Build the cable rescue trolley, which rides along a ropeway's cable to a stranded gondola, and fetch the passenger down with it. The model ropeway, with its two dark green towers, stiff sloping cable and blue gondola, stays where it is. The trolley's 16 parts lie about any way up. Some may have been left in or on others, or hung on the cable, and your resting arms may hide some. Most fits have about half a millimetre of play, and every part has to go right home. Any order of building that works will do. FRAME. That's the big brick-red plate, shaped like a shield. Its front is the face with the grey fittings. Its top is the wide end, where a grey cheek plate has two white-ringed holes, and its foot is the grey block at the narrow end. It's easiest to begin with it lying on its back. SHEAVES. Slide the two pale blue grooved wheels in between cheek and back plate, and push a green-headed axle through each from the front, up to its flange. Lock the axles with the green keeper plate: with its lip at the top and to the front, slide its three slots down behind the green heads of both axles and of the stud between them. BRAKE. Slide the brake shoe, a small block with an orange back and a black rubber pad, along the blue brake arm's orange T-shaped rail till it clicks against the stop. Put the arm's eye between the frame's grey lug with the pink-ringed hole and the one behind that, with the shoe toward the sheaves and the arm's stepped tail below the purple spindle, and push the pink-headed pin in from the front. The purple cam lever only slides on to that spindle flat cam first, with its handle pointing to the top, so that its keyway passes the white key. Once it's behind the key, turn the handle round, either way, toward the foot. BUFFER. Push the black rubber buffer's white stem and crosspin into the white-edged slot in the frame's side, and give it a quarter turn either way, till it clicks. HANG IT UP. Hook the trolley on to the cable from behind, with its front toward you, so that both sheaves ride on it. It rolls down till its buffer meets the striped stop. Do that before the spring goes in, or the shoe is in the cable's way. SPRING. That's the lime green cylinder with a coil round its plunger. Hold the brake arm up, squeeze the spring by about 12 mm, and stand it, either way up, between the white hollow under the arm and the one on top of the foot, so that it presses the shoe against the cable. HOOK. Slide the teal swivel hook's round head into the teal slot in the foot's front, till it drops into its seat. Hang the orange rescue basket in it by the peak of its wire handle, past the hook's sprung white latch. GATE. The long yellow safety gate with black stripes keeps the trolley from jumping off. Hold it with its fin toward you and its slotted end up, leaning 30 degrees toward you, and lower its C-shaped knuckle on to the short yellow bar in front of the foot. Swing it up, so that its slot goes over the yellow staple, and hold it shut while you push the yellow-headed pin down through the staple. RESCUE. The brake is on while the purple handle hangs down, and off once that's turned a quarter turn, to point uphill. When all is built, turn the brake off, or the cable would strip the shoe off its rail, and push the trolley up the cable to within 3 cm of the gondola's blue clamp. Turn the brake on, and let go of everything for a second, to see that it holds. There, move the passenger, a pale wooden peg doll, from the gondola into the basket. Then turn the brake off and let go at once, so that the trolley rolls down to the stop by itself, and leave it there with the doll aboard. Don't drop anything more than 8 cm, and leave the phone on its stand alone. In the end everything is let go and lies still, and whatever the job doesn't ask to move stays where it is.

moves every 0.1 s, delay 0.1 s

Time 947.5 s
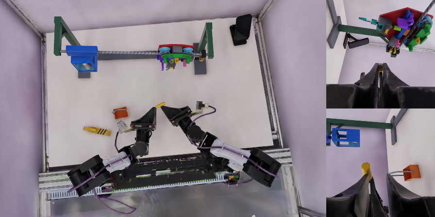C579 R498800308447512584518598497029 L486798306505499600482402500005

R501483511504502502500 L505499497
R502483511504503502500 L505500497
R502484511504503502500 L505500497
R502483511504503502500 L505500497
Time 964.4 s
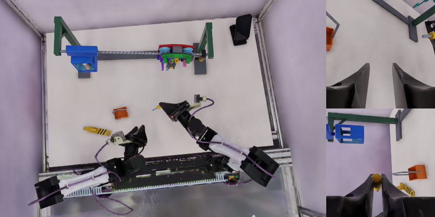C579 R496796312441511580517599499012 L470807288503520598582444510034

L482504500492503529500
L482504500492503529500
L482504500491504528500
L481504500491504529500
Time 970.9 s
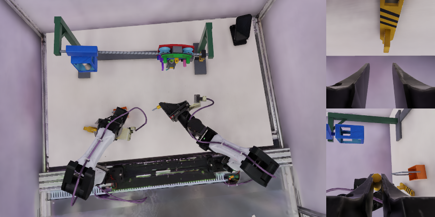C579 R496796312441511580517599499012 L419829288459590512484506402034

L500505492494501500500
L500503494496500500500
L500502496
L500501498
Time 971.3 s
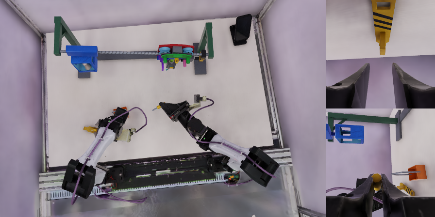C579 R496796312441511580517599499012 L419830286459591508483501402034

hold
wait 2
L496507501499500494492
L492514502498500488492
L490521503498501485494
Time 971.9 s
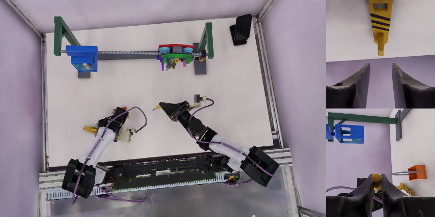C579 R496796312441511580517599499012 L418832285462592504485498401026

L493524504499503485500
L500519505501505488500
L503516508503505491500
L504514508504504495500
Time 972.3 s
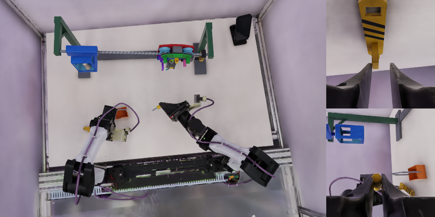C579 R496796312441511580517599499012 L415837285471596500485496401026

L502514506504503496500
L501514505503502498500
L500513505503501498500
L500513505
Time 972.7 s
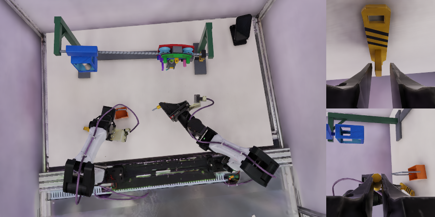C579 R496796312441511580517599499012 L415840286474597502483498402026

L499514504
L499512503
L500509502
L501506502
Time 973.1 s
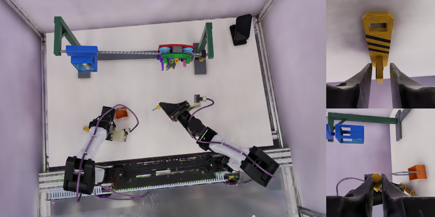C579 R496796312441511580517599499012 L415843286474597503483498401026

L501505502
L500505501
L500505501
L500504500
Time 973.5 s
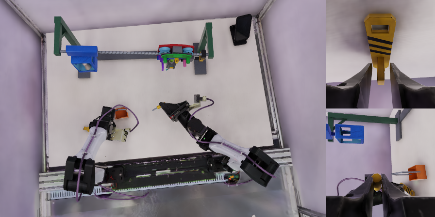C579 R496796312441511580517599499012 L415844286475597503483499402026

L500502501
hold
hold
hold
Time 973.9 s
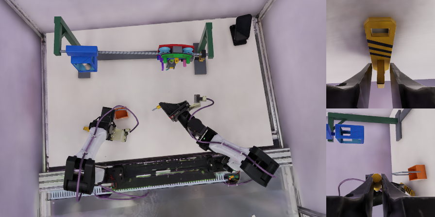C579 R496796312441511580517599499012 L415844287475597505482500402026

hold
hold
L500500500500500500474
L500500500500500500474
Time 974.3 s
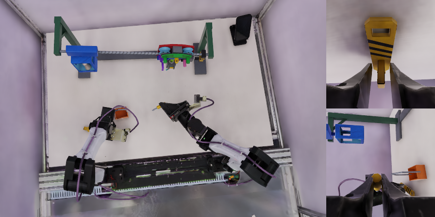C579 R496796312441511580517599499012 L415844287475597505482500402021

L500500500499500500484
L500499500500500500491
L500499500500500500491
L500499500500500500491
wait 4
L502485500
L503470500
